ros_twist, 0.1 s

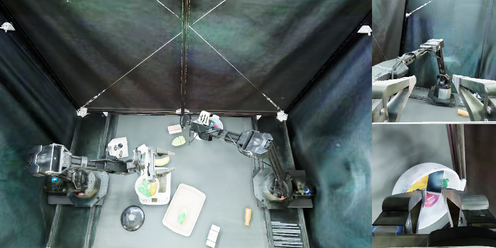R 334 -148 57, 44 -39 -81, 79 -27 56, 22. L 58 39 281, 10 -96 25, -99 -7 14, 60. Camera -218 4 1217, 43 -2 -90, 1 -100 3

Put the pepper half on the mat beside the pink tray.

right_twist: {linear: {x: -0.036, y: -0.017, z: 0.088}, angular: {x: 0.00, y: 0.00, z: 0.00}}
right_gripper: {position: 0.015}
left_twist: {linear: {x: 0.000, y: 0.000, z: 0.000}, angular: {x: 0.00, y: 0.00, z: 0.00}}
left_gripper: {position: 0.060}
